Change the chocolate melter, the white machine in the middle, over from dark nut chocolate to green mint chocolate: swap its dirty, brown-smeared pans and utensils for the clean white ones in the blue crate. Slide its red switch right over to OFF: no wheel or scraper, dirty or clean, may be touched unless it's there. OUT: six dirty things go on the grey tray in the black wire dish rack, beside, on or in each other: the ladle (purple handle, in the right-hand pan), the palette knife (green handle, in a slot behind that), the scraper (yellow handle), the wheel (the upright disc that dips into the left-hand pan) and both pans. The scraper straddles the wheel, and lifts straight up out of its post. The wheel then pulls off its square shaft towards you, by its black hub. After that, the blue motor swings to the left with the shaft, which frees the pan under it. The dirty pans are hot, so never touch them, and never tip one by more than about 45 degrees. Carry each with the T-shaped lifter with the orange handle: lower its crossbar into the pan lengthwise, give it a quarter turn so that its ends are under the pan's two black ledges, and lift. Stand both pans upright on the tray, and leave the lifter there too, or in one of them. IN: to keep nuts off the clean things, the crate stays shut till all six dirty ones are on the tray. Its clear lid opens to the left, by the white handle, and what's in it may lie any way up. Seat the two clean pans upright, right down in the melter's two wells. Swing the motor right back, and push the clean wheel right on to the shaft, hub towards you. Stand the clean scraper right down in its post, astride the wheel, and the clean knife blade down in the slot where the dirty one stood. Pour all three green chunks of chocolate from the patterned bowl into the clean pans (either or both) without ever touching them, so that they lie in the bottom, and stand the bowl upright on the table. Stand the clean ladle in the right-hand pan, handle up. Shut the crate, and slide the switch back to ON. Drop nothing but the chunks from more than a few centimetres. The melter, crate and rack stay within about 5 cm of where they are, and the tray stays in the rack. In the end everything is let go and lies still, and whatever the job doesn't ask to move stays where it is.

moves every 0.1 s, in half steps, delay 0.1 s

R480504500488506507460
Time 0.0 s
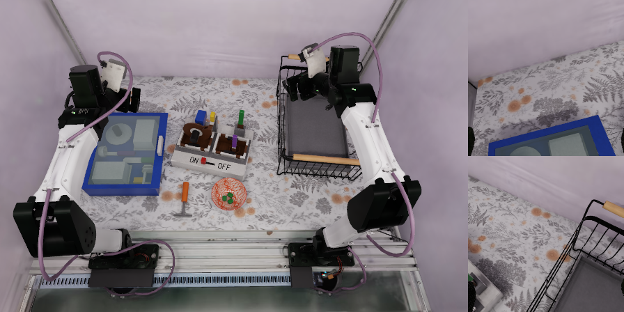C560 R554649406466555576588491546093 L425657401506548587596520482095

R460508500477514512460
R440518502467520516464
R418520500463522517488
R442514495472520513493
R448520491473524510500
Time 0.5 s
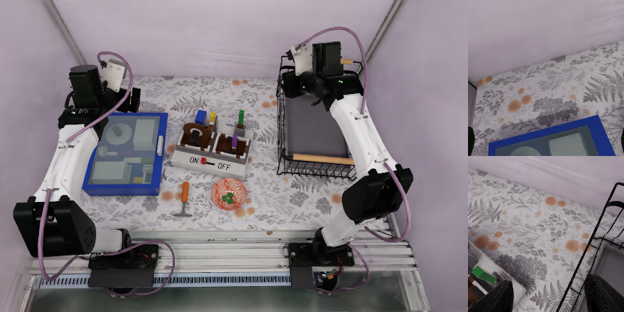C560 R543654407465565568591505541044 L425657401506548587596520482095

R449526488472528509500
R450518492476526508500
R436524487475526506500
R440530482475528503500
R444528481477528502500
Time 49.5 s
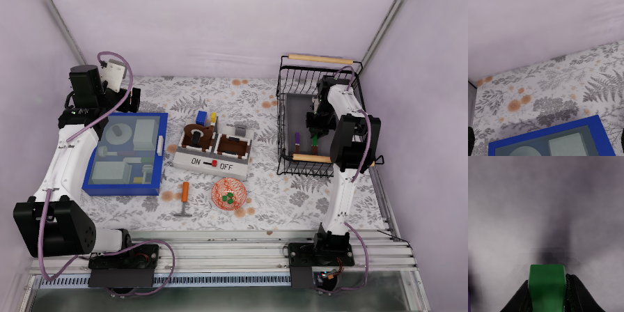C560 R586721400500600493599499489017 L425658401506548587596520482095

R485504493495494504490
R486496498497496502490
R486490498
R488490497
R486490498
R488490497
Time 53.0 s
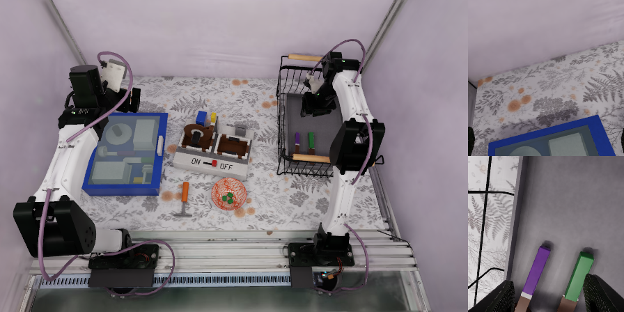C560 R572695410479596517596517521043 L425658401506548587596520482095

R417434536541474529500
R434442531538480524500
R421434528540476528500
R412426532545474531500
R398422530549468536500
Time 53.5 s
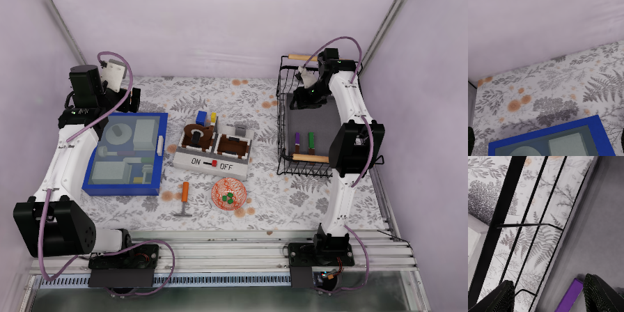C560 R562692415464590526590526534043 L425658401506548587596520482095

R389422527550464538500
R383420524553462538500
R384420521554462540500
R384422511554460540500
R385422505554460540500
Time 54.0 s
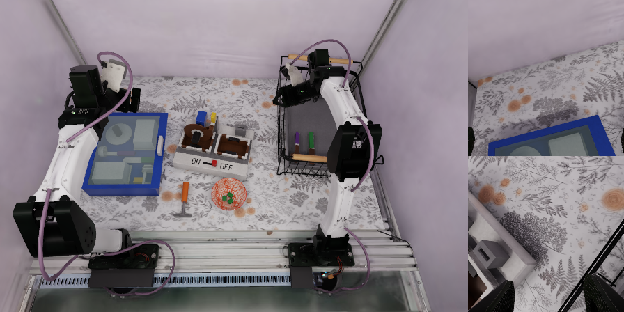C560 R544689417443575533576534555043 L425658401506548587596520482095

R386424497554458540500
R387426491554456540500
R388430483556456539500
R389434477557454537500
R390442469559454533500
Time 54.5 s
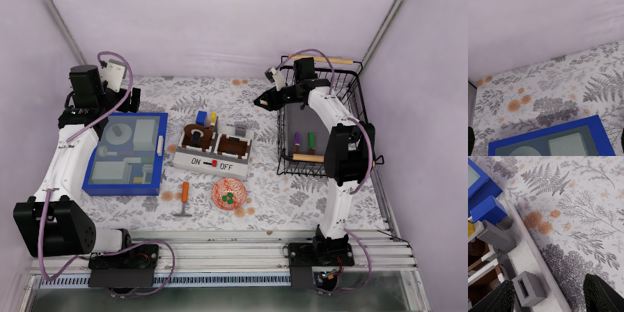C560 R526689415423557530555535576043 L425658401506548587596520482095

R392446465561454532500
R421442474553466525500
R426448470554468523500
R431452471553470521500
R435462469549470519500
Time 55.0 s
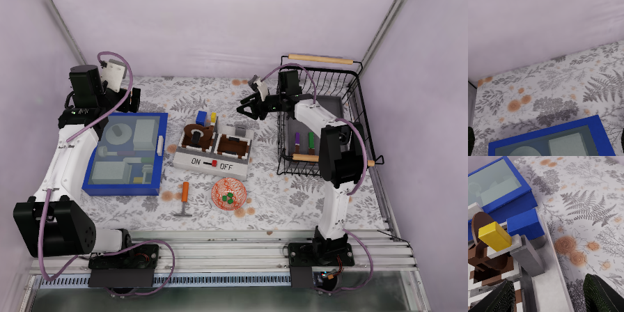C560 R512691410413542524536523590043 L425658401506548587596520482095

R439468468543474515500
R451474474538478512500
R461486477532484509500
R467490479526486508500
R470494480520488507500
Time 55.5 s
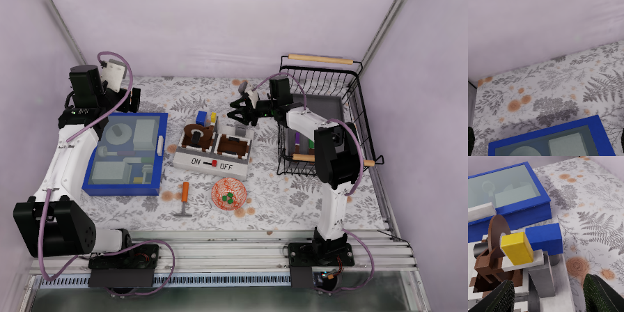C560 R504692406409536521526511596043 L425658401506548587596520482095

R474494482518488507500
R475498483516490505500
R477502482514490505500
R477508482512490503500
R477508482511490505500
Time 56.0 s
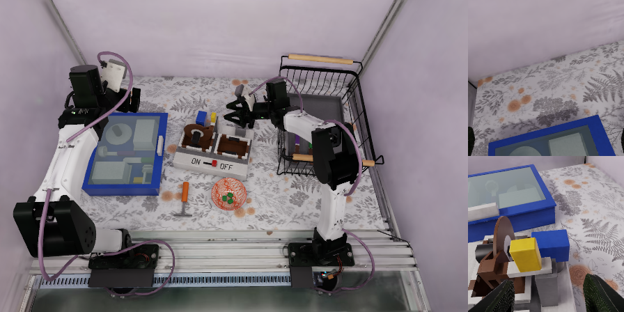C560 R501692405408534520523505597043 L425658401506548587596520482095

R482506486508492504500
R486502488508494504500
R489498488508494504500
R489496488508494504500
R489498488506494505500
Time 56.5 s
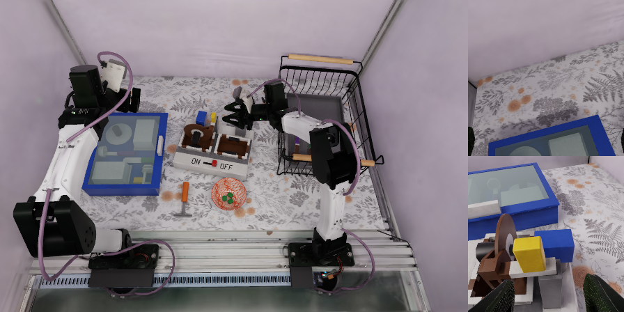C560 R500693404408534519522504598043 L425658401506548587596520482095

R489496488506494505500
R490496490505494504500
R492494493505496504500
R496494498
R499496498
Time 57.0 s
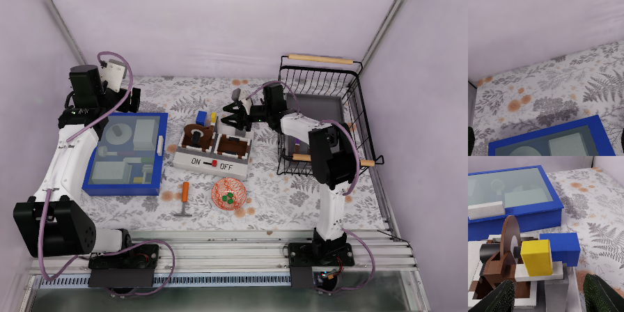C560 R499693403407532518519501598043 L425658401506548587596520482095

hold
hold
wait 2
R483504497503498500500
R470506497508496501500
R462508496511496502500
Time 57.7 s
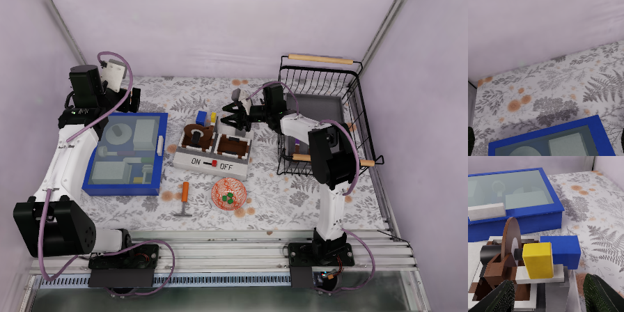C560 R498693402406531517518500598043 L425658401506548587596520482095

R470512500508498501500
R479514508
R486514515503506498500
R486514518502506499500
R481512519500506497500
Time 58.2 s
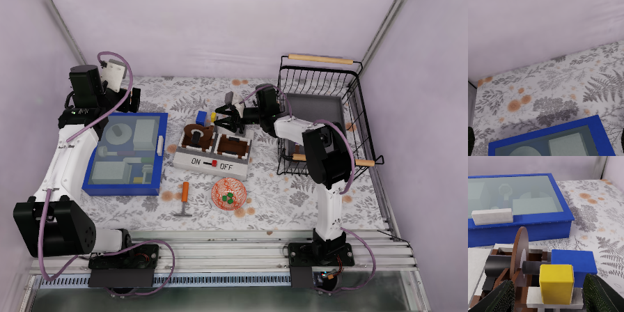C560 R492694401406529515514497599043 L425658401506548587596520482095

R480508520502506499500
R479502523502508499500
R481494524503508500500
R485492523503508500500
R491494524502508499500
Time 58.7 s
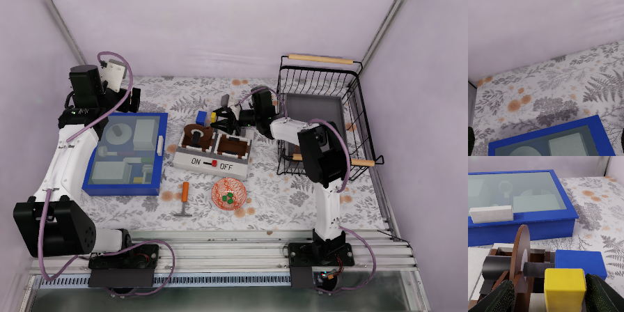C560 R489697400406530514514497599043 L425658401506548587596520482095

R495494524502508499500
R495494524502508499500
R497494522502508499500
R497494522502508499500
R497494520502506499500
R498496511
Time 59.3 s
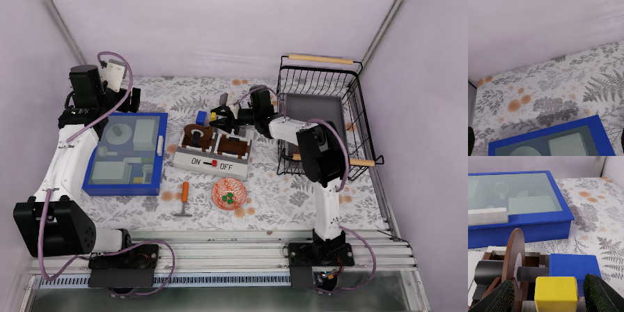C560 R489696402406530517516496599043 L425658401506548587596520482095

R499498506
hold
hold
hold
R500500497498498501468
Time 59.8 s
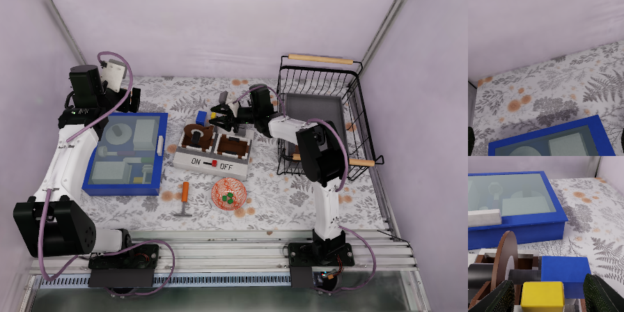C560 R489696404406530518518495598043 L425658401506548587596520482095

R500500497498498501468
R500500497498498501479
R500500497500498500490
R500500497500498500490
R500500497500498500490
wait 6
R500478497499500498490
R502458496
